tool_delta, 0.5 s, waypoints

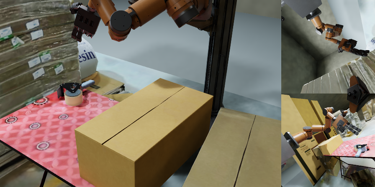R -305 569 2201, 9 2 -100, 33 -95 1, 150, tips -93 -45 167, -185 -207 111, -161 -230 107, -37 -90 42, -19 -109 35. L -331 520 1871, -5 -17 99, 21 96 17, 151, tips -96 46 167, -185 209 111, -161 232 108, -37 91 42, -18 109 35. Base. Camera 946, 0 49 87, 100 0 0

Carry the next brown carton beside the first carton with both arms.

R542378502t500500500i500500499m500500499r500500500l500500500 L472625479500500500500t500500500i500500500m500500499r500500500l500500499
